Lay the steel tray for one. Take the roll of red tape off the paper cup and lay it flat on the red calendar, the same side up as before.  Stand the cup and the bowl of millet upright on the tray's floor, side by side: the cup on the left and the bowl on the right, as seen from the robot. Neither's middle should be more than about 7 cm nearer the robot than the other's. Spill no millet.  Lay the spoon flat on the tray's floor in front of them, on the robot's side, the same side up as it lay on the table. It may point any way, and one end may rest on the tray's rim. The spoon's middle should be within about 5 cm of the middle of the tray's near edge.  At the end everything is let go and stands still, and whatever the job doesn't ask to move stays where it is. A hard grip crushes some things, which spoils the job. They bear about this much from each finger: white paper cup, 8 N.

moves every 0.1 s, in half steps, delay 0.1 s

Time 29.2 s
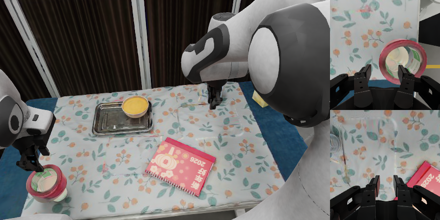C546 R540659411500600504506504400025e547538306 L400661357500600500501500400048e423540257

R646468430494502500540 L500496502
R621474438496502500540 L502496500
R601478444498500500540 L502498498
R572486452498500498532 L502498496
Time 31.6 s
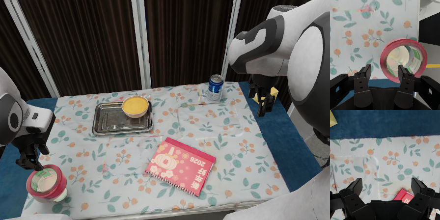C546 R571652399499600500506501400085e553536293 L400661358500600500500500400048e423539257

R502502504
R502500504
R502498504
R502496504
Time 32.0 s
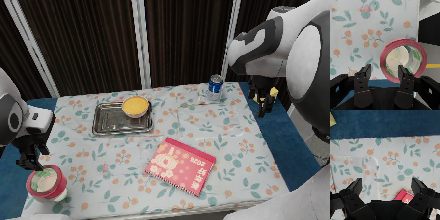C546 R571653399499600500506500400085e553536294 L400661358500600500500500400048e423540257

R502496504
R502496504
hold
hold
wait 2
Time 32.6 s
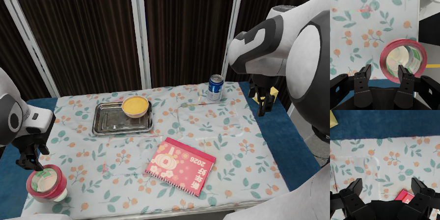C546 R571653399500600501506501400085e553536294 L400661358500600500500500400048e423540257

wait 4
L502522502
L502542502
L502560502
L502572502
L500568504
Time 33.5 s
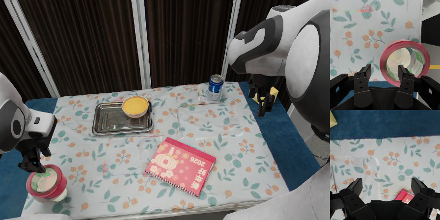C546 R571653399500600500506500400085e553536295 L401664357500600503501503400048e423539258

L498562506492500501500
L497548508492500501500
L495538508494500502500
L495528508
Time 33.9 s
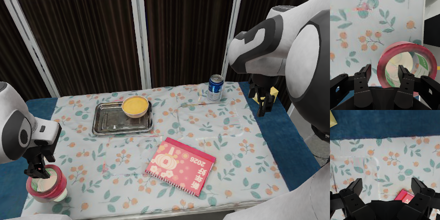C546 R571653399500600500506500400085e553536295 L401671357500600502500502400048e422537265

L495520508
L495514508
L495512508
L495512508
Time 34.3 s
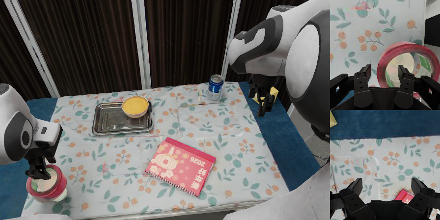C546 R571653399500600500506500400085e553536295 L401673357500600502500502400048e421537268

L495512508
L495510508496498500460
L495504508496498500460
L495500508498498500460
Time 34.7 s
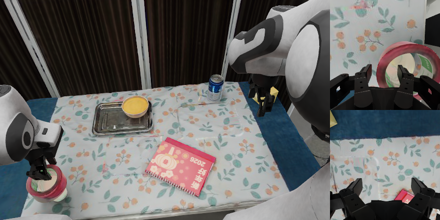C546 R571653399500600500506500400085e553536295 L401674357500600501500501400039e421536270

L498498504500498500468
L500496500500500500480
L502496498500500500480
L502496496500500500480
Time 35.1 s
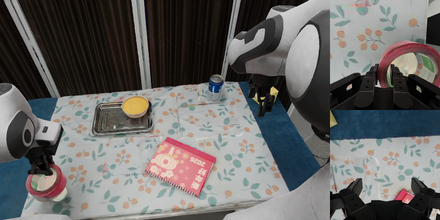C546 R571653399500600500506500400085e553536295 L400675358500600500501500400020e421536272

L502496496
L502496496
L502496496
L502496496
L502482496
L502468496
L502450496
L502434500
L500436502
L502442502
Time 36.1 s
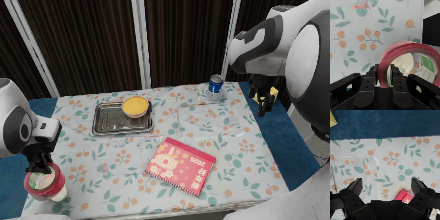C546 R571653399500600500506500400085e553536295 L400670358500600498501498400020e421537268

L502460500
L502476498
L502486498
L502492498
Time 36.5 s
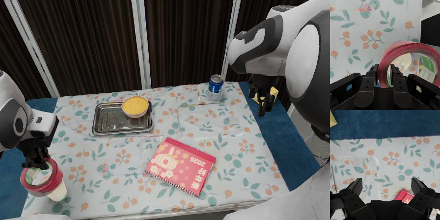C546 R571653399500600500506500400085e553536295 L400665358501600499501499400020e422538262

L502492498
L502492498
L500492500
L500492500
L498494500
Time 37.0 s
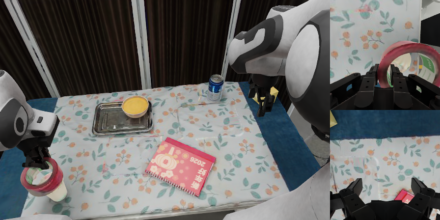C546 R571653399500600500506500400085e553536295 L401665358500600499500499400020e422538261

L498496498
hold
L496502498
L496504498
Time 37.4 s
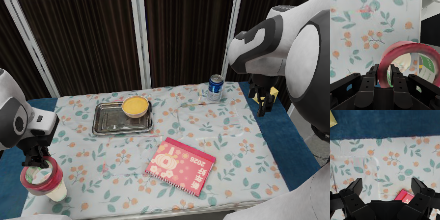C546 R571653399500600500506500400085e553536295 L401664358500600500500500400020e423538260

L498504498
L500504498
L500504498
L500504498
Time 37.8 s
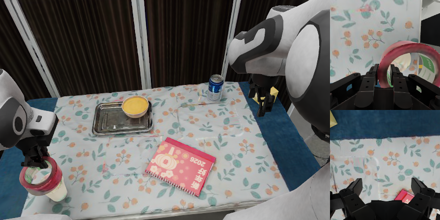C546 R571653399500600500506500400085e553536295 L400664358500600500501500400020e423538260

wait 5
L521504508
L541508513
L586516527
L627522538
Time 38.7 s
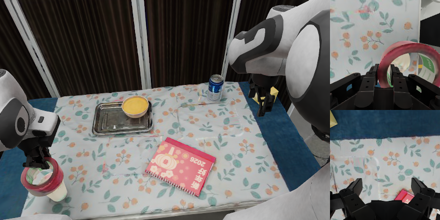C546 R571653399500600500506500400085e553536294 L403664358499600499500499400020e423538261

L661530547
L678538553
L684542555
L684544559
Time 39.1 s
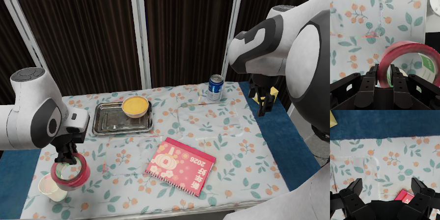C546 R571653399500600500506500400085e553536294 L424666363499600502500502400020e423537265

L683542565
L685544569496496498490
L689544572494496496490
L691546570494496496490
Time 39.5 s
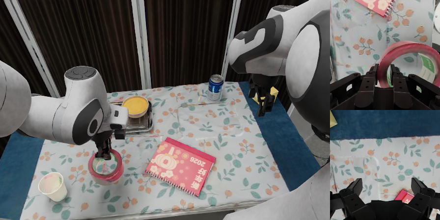C546 R571653399500600500506500400085e553536294 L446670368498600502499502400020e426536277

L693548568494496496490
L695550568494498496490
L687554567
L681560567
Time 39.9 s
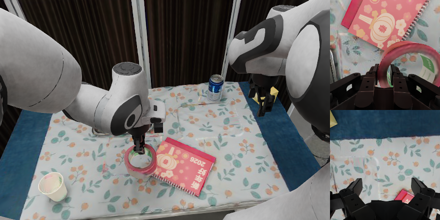C546 R571653399500600500506500400085e553536294 L476675376500600501500501400020e433537297

L657566563
L638572555
L603572545
L575568538
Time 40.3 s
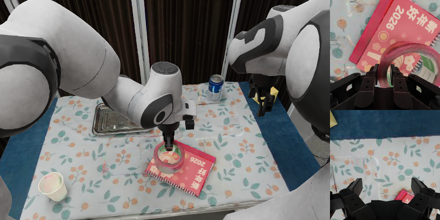C546 R571653399500600500506500400085e553536294 L498681382501600500500500400020e440543313

L548560530
L530552527
L520542522
L514534519
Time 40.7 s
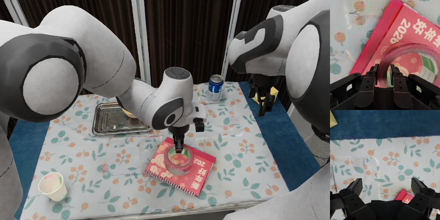C546 R571653399500600500506500400085e553536294 L505688384501600498500498400020e444548322

L513526517
L513520515
L511518515
L511516513
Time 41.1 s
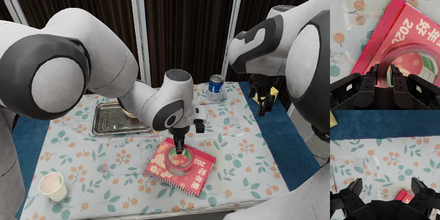C546 R571653399500600500506500400085e553536294 L505690385501600498500498400020e445549323

L511516513504498502520
L511516513504498502520
L511516511502498502520
L509512509502500502513
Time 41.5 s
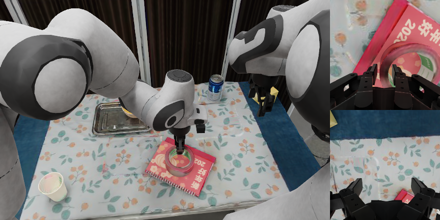C546 R571653399500600500506500400085e553536294 L506690386501600500501500400033e446550324

L504510504
L500508502
L496502500
L496498500
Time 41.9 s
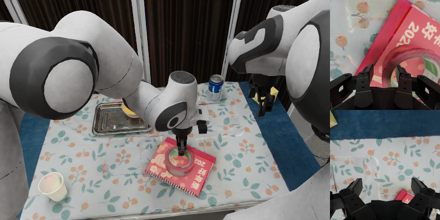C546 R571653399500600500506500400085e553536294 L507692387500600500501500400040e447551325

L498496498
L498496498
L498496498
L498496498
L498496498
L498496498
L498496498
L498496498
L498496498
L498496498
L498496498
L498496498
L498496498
L498496498
L498498496
L498498496
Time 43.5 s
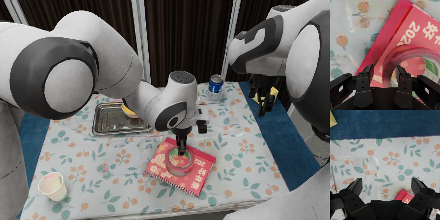C546 R571653399500600500506500400085e553536294 L507692387500600500501500400040e447551325

L498500496
L498502496
L498502496
L498502498
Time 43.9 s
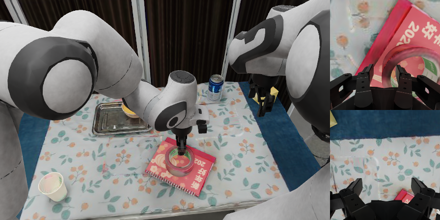C546 R571653399500600500506500400085e553536294 L507692387500600501500501400040e447551325

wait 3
L500480500
L500460500
L490438499
L476422494
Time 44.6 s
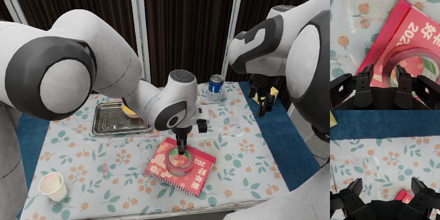C546 R571653399500600500506500400085e553536294 L507690387500600501500501400040e446550323

L433420481496506500500
L396426469492516497500
L355444458491530493500
L329458452491540491500
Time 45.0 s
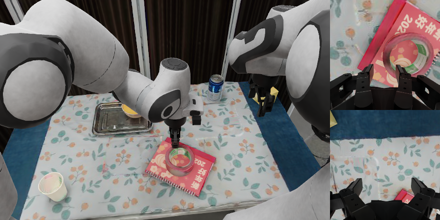C546 R571653399500600500506500400085e553536294 L499679387500600501496501400040e441544315

L320470447491552489540
L320476445491558489540
L326478448491564487540
L332478448489568485532
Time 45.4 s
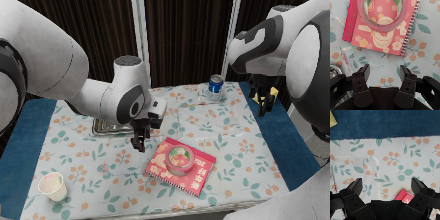C546 R571653399500600500506500400085e553536294 L475676382504600496474497403053e433539304

L335478450489570483520
L339476455489572483508
L343476455490570481500
L343476457490570481500
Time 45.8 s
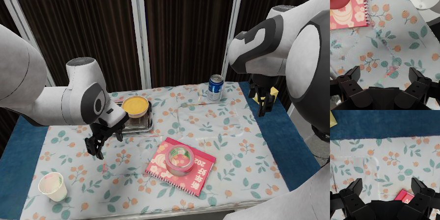C546 R571653399500600500506500400085e553536294 L444674374506599488438494422085e427536293

L341480459489568483500
L337482461491566485500
L346488465493558487500
L356494468493550487500
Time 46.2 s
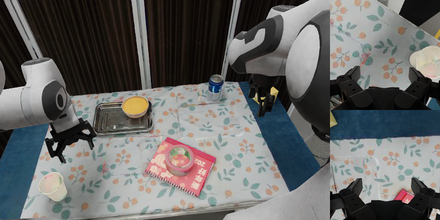C546 R571653399500600500506500400085e553536294 L418672368508598481416497447085e422535288

L382502476495538490500
L403510484495530492500
L432518494494520496500
L454526500494514498500
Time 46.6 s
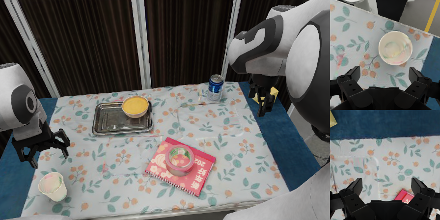C546 R571653399500600500506500400085e553536294 L400673362509597478407500462085e419536288

L473528508494510498500
L483528513496506498500
L485522517496506498500
L486516519
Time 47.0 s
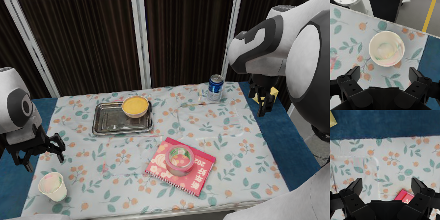C546 R571653399500600500506500400085e553536294 L397675361509597477406500465085e419536290

L486510519
L486508521
L486506521
L489506517
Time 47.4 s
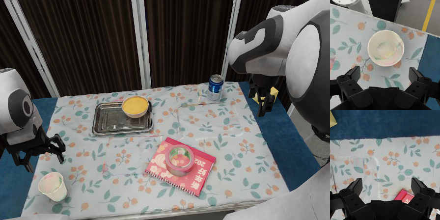C546 R571653399500600500506500400085e553536294 L397676361508597476406500466085e418536291

L493506511
L500506506
L506502502
L508498501
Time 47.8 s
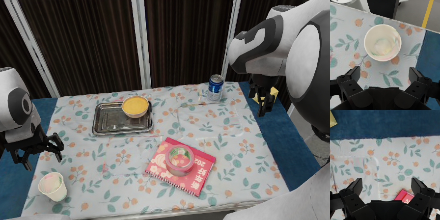C546 R571653399500600500506500400085e553536294 L395677363508596475405500468085e418536295

L508496499
L506494498
L504494498
L504494498
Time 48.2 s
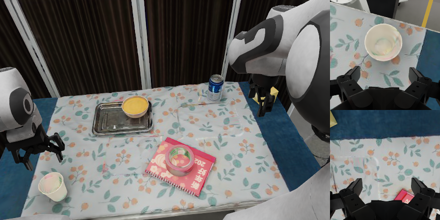C546 R571653399500600500506500400085e553536294 L395677363508596475405500468085e418536296

L504494498
L504494498
L504494498
L504494498
L502496496
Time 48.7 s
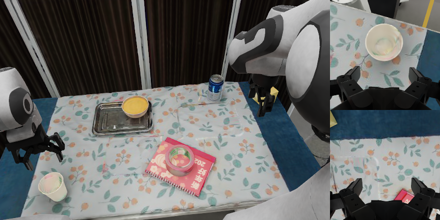C546 R571653399500600500506500400085e553536294 L395677363509596475405500467085e418536295

L502496496
L502498494
L502500494
L502502494
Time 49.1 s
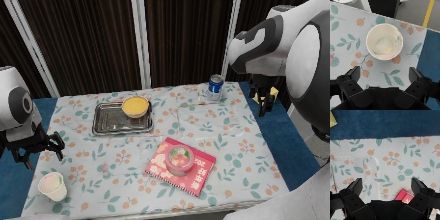C546 R571653399500600500506500400085e553536294 L395676364509597475405500467085e418536295

L502502494
L502502496
hold
hold
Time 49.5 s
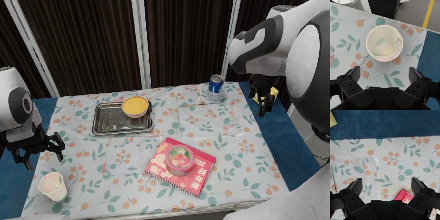C546 R571653399500600500506500400085e553536294 L396677363509596475405500467085e418536295

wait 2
L500516500
L500530500
L502548500
L500562500
L503566492
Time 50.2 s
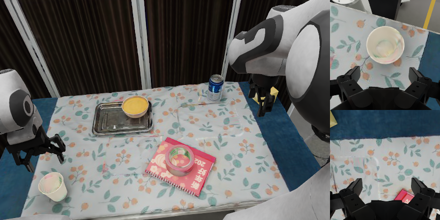C546 R571653399500600500506500400085e553536294 L396678362509597476406501467085e418536295

L503566482
L508552471
L511536463
L511524461
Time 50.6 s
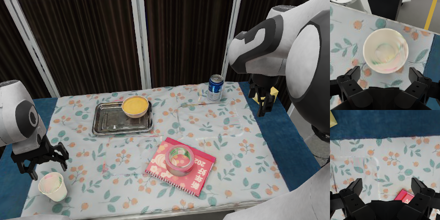C546 R571653399500600500506500400085e553536294 L398685358509596475406500466085e417537298

L511514461
L511506465
L509500469
L504498478506502504500
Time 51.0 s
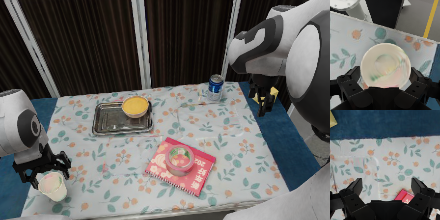C546 R571653399500600500506500400085e553536294 L400688352510596473406501466085e417537297

L499498484506502504500
L495498492504502504500
L492500497504502504500
L488500501503502506500
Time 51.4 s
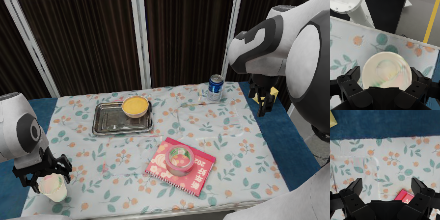C546 R571653399500600500506500400085e553536294 L402687349511596475406502466085e418536293

L488502503502502506500
L488502503
L488502503
L488502501
